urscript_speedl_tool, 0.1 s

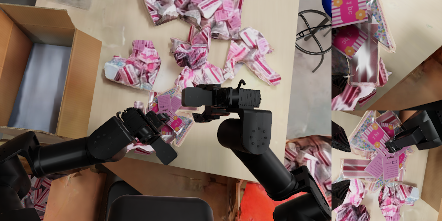R 93 955 237, -36 92 16, 4 -16 99, 54. L -20 1040 178, 21 97 14, -75 25 -62, 48. Camera 1273, 0 98 22, 100 0 0

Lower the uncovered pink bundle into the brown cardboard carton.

speedl(in_tool([-0.220, -0.070, -0.149, 0.03, 0.26, 0.01]), a=5) # right
rq_move(109) # right
speedl(in_tool([-0.147, 0.051, -0.121, -0.24, -0.05, -0.18]), a=5) # left
rq_move(242) # left
